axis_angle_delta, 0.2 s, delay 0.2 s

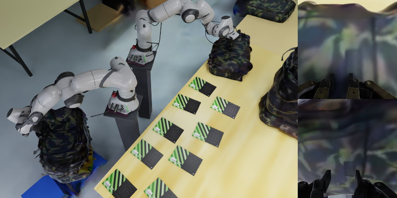R -552 -541 8, 39 12 -91, -37 93 -4, 49. L 727 556 94, 37 -2 -93, 0 -100 2, 28. Camera 411 -1104 1517, -17 56 -81, 97 24 -4

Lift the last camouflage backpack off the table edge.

right position: 3.0 0.3 8.7; rotation: 0.18 0.91 0.37 4.3; gripper: 4.9
left position: 0.6 -0.7 -2.8; rotation: 0.68 -0.02 -0.73 1.3; gripper: 0.0
